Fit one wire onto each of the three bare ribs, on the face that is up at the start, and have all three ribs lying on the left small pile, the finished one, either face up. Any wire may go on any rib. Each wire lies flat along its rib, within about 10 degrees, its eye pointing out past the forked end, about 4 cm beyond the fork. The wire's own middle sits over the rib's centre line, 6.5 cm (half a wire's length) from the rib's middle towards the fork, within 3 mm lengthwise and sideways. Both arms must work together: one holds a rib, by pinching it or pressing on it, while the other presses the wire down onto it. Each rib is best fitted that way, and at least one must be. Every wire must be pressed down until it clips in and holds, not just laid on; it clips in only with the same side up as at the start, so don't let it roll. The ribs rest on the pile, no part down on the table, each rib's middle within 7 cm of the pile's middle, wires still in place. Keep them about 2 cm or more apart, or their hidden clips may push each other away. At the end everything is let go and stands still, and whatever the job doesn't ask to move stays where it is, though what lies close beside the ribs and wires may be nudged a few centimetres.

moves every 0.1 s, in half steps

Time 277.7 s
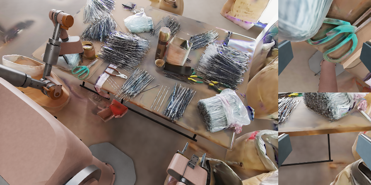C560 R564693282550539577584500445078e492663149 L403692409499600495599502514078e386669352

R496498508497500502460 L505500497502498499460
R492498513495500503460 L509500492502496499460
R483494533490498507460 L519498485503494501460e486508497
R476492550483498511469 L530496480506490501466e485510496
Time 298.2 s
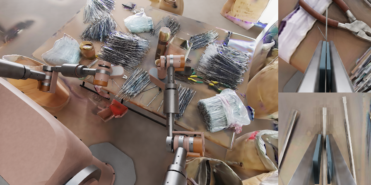C560 R531704368511598514576500435005e532651278 L462694382496591542600502506000e391659365

R484500501500518500495 L560486439492556498500e514510474
R485502503500518500495 L566496430493556497500
R485502503500518500495 L564498431494558499500
R484504501500518500495 L559500437496558501500e514504481
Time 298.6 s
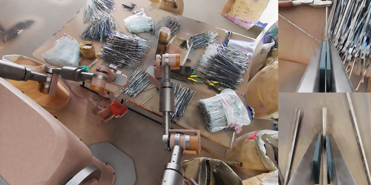C560 R528704368513598512566500425005e529650279 L475694369513593535593501463000e393660363

R484506501500518500495 L557502441498558501500e512510475
R487512502500516500495 L553506443499556498500
R487514502500514500495 L552508444499558498500
R491516501500510500495 L547520445500552500500e506510477
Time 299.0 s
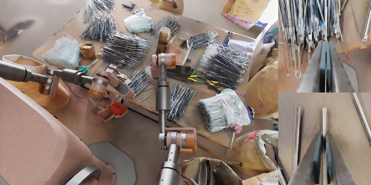C560 R526706369515598511557501418005e526650280 L486695357527593526569501427000e395660360

R493518500 L548528446500546500500e508520461
R497514499500502500495 L533530456497526499500
R500510500e510496501 L518526473498510501500
R500504500e511496502 L507514488e502514474
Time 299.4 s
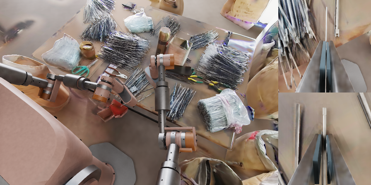C560 R526708369515598511555501417005e525650281 L492701350530593521555501416000e396663355

L502504496e500512478
hold
hold
hold
L507498503
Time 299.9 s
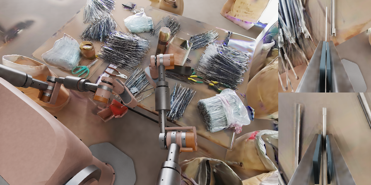C560 R526708369515598511556500417005e526650281 L493701349530593520554501416000e397664353

L512498504
L525500509e516498480
L539500515500498500500e525494476
L547502517
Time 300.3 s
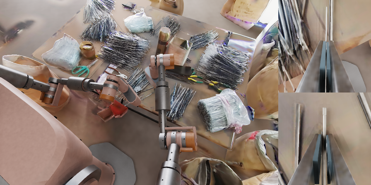C560 R526708369515598511556500417005e526650281 L498702351530593521555501417000e400662350

L551504519
L539508515
L525512512502498499500
L511516505
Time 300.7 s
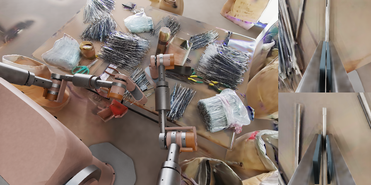C560 R526708369515598511556500417005e526650281 L505704354530593521556501417000e405658352

L503516501
L500516500
L498516501
L500514500
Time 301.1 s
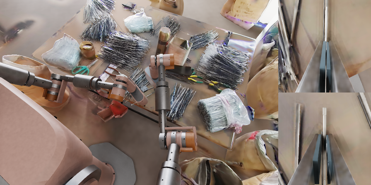C560 R526708369515598511556500417005e526650281 L506706354530593521556501417000e404658352

L500510500
L500506500
hold
hold
hold
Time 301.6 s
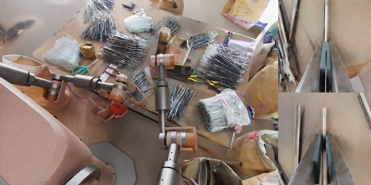C560 R526708369515598511556500417005e526650281 L506706354530593522556501417000e404658352

R498500501500502500514 L500500500
R500498500500502500508
R500482500 L500498500
R500464500 L500496500
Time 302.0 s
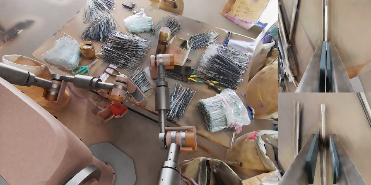C560 R525707368515598510555500416013e526649281 L506706354531593522556501417000e404658352

R508448497500490500500 L500488500
R517440496500480500500 L500478500
R527454494500474500500 L494470509500498500500
R532474493501470502500 L488466518500494500500
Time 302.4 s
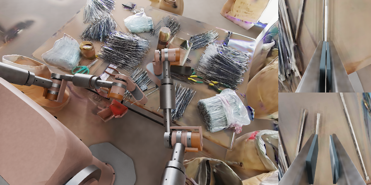C560 R528697367513598512568500426013e531648281 L505702355530593522557500418000e404658353

R538488492501470502500 L472468538500484500500
R538496492502472499500 L459474554500478500500e480512506
R534504494502472499500 L453486560500476500500e474516505
R532508493500472500500 L451494559499472498500
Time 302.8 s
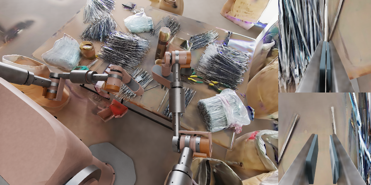C560 R536696366510598515583500444013e538649277 L497698365527593526569500428000e401659355

R529512493500478500500 L452508558500472500500
R524516496500482500500 L454516554500474500500
R515518497500488500500 L472522533500484500500
R509518499 L485524517500490500500
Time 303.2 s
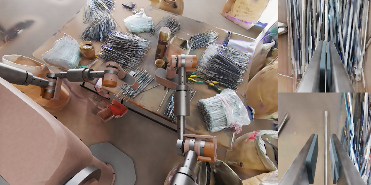C560 R539699365508598516589500454013e541650275 L489701374522593529580500440000e396662356

R502524499 L494518506
R500530500 L497514502
R500524500 L498508501
R500516500e486510497 L500504500
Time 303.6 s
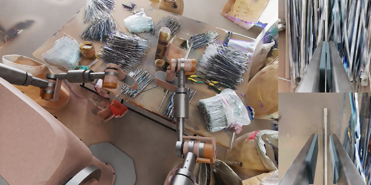C560 R540704365508598516589500454013e541652274 L489704375522593530580500441000e395663356

R500506500e487506499
hold
hold
hold
L500500500501500502514
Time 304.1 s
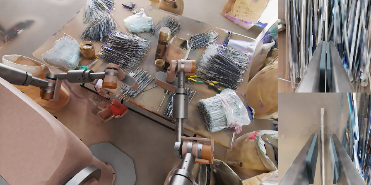C560 R540705365508598516589500453013e540653273 L489704375522593530581500441004e395663356

L500500500500500500510
L500486500
L501472502
L492468503500486500500
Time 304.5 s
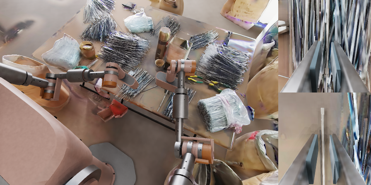C560 R540705365508598516589500454013e540653273 L488701375521593530582500443011e396662356

L486466507500472500500
L475474509501458502500
L466482513500448500500e517492493
L461490514500444500500e514492496
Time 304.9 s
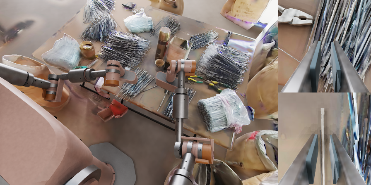C560 R540705365508598516589500454013e540653273 L482696377511593535596499473011e400661353

L459496515501446502500
L458500516501444502500
L458500513500444500500
L458504513500444500500e507486514
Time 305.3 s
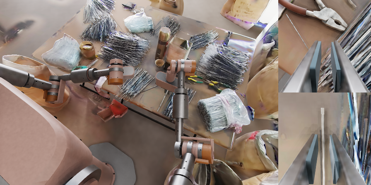C560 R540705365508598516589500454013e540653273 L474696381495593537599499516011e402660351

L457506514499444503500e506484520
L458508516499446503500
L458512513500446500500
L469520508500460500500
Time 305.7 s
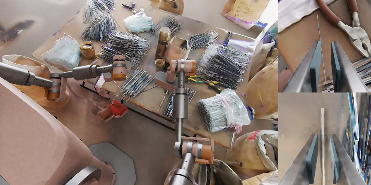C560 R540705365508598516589500454013e540653273 L465699384481593532585499553011e403659353

L480524506499474503500e494494521
L491528504500486500500e491492525
L496528505
L498522501
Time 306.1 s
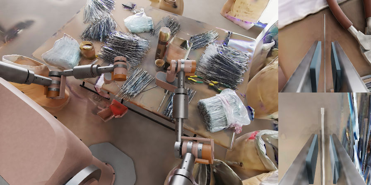C560 R540705365508598516589500454013e540653273 L463704384478593530579499561011e401658356

L500516500
L500508500e498492516
Le498492516
hold
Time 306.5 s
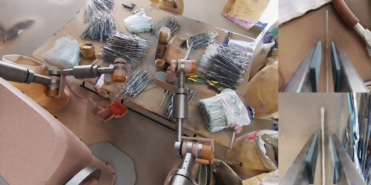C560 R540705365508598516589500454013e540653273 L462706384477593529579500561011e400658357

hold
hold
R499502503500498500500
R499502506 L502500499
R499512503 L502506499
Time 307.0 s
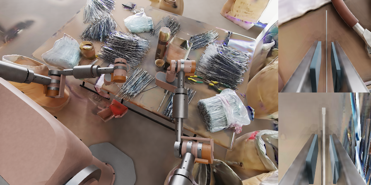C560 R540706365508598516589500454013e539653273 L462706384477593529579500561011e400658357

R498520501 L500510500
R500516500 L500510500e497494514
R500510500 L500508500e497492517
R500504500500498500487 L498504501501502502489
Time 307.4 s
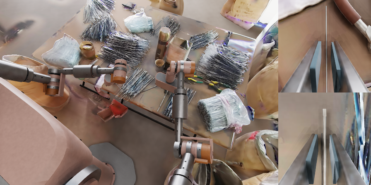C560 R540708366508598516589500455009e539653273 L463707384478593529580500560005e400657359

R500504500500498500487 L500502500501500502489
R495504496498500501495
R496500498500500500495
R499498498500500500495
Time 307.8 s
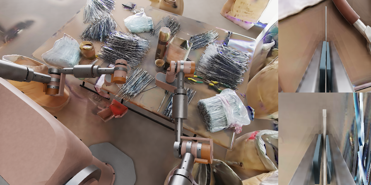C560 R540708366509598516590500455005e539653273 L463707384477593530580500561000e400657359

R499498498 L498494501505504504500
R500496500 L499488503510508508500
R498488501500502500495 L497484507515518512500
R496482501500504500495 L493482512518526512500
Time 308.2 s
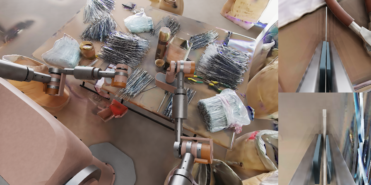C560 R540707365508598515589500454005e539653274 L463706385476589539585500553000e400657360

R491482501500510500495 L484484523513526506500
R486484504500514500495 L476486533507524503500e461520514
R482486505500516500495 L483472525497528499500e461518514
R481490503500518500495 L496458508489534495500
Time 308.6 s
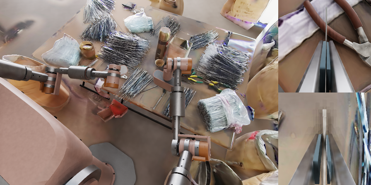C560 R537704366509599514583500445005e537652275 L460701389484588546594500533000e395659363

R479494504500520500495 L517454486487544494500
R479496504500520500495 L532458469488552496500
R480498506500518500495 L548472446489556498500e502508489
R479500504500518500495 L562484430492558498500e516512470
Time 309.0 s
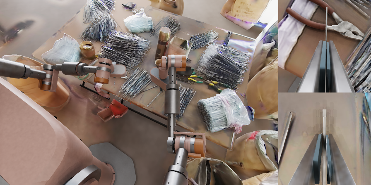C560 R533703367511598513574500433005e533651277 L467693382501591541600502494000e392658366

R479500504500520500495 L563496425494556499500
R479502504500520500495 L563500425494558499500
R479506504500518500495 L557502431496558501500
R479508504500518500495 L555502435498558501500e513510472
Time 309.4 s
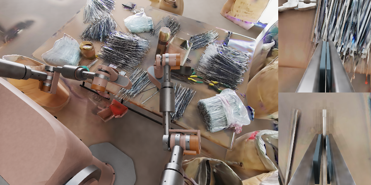C560 R528704367513598511564500423005e529650279 L479694367517593534588502452000e395658364

R481512503500516500495 L551506440498558501500e508518466
R483514504500514500495 L549510436497554499500
R488516503500510500495 L547520440499550498500
R491518501500506500495 L547530440500546500500e506516470
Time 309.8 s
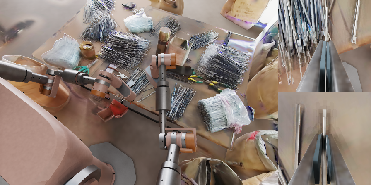C560 R526706369514598511556501417005e526650280 L490697354529593524562501421000e396660359

R497514499 L530528458500528500500e505524453
R499510498 L519526471497508499500
R500504500 L508514487
Re507496503 L502504496
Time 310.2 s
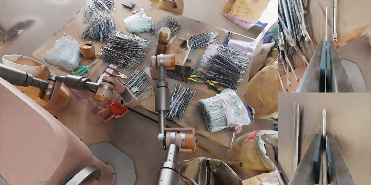C560 R525708369515598511556501417005e525650280 L493701350530593521555501417000e397663354

hold
hold
hold
hold
L508500502
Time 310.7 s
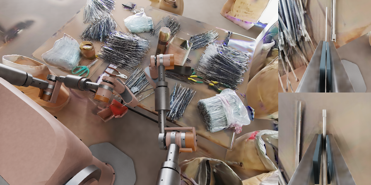C560 R525708369514598511556501417005e525650281 L493701350530593521555501417000e397662354

L516500506
L538502513
L555502518e539486472
L549508516500498500500e534486475
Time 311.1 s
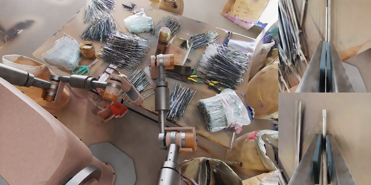C560 R525708369515598511556501417005e525650281 L502701352530593521555501416000e402660352

L535514510
L518516505
L505516504
L500518500
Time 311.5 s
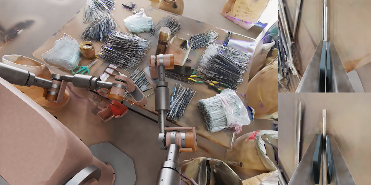C560 R525708369515598511556501417005e525650281 L505704354530593521556501417000e404658352

L500516500
L499514498
L499510498
L500506500
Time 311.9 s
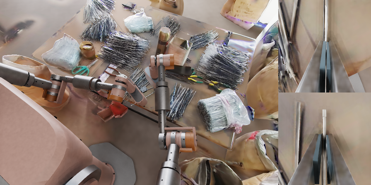C560 R525708369515598511556501417005e526650281 L505706354530593522556501417000e404659351

Le499506491
Le499506491
hold
hold
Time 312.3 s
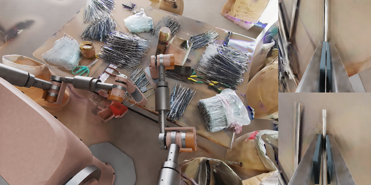C560 R525708369515598511556501417005e526650281 L505706354530593521556501417000e404659351

hold
R500498500500500500514
R500496500500500500508 L501500497
R500480500 L499498498
R500464500 L499496498
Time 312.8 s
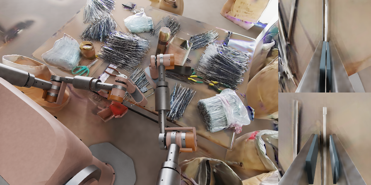C560 R525706368515598510555500417013e526650280 L505706353531593521555501417000e404659351

R509446484501496497500 L500488500
R518434469501490497500 L500478500
R528440452502488496533 L495468511500494500500
R532450443504490495533 L489462519502490499500
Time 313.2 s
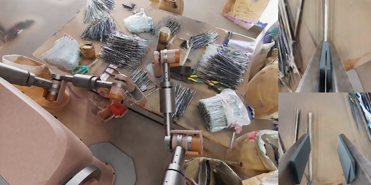C560 R529693361516598512560500420039e532651277 L504702354530593521557500418000e404658352

R533458435504490495515 L476468543502478499500
R535462433505488497500 L464474562500468500500
R532468440505490497500 L462494569500464500500
R529474447504492495500 L463510563500464500500
